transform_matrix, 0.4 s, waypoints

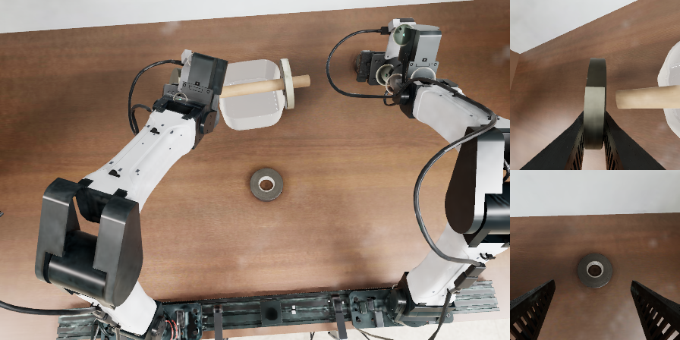R 538 -288 97, 76 -5 -65, -7 -100 0, 90. L 459 175 121, 62 36 -70, 3 -90 -43, 17. Camera 60 30 791, 31 -1 -95, -7 -100 -1
right matrix: 0.649 -0.071 0.757 0.538 -0.047 -0.997 -0.054 -0.288 0.759 -0.001 -0.651 0.097; gripper: 0.090
left matrix: 0.787 0.035 0.615 0.459 -0.243 -0.900 0.361 0.175 0.567 -0.434 -0.701 0.121; gripper: 0.017

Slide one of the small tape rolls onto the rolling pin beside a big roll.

right matrix: 0.649 -0.071 0.757 0.538 -0.047 -0.997 -0.054 -0.289 0.759 -0.001 -0.651 0.097; gripper: 0.091
left matrix: 0.795 0.095 0.600 0.461 -0.235 -0.862 0.449 0.181 0.560 -0.497 -0.663 0.121; gripper: 0.000
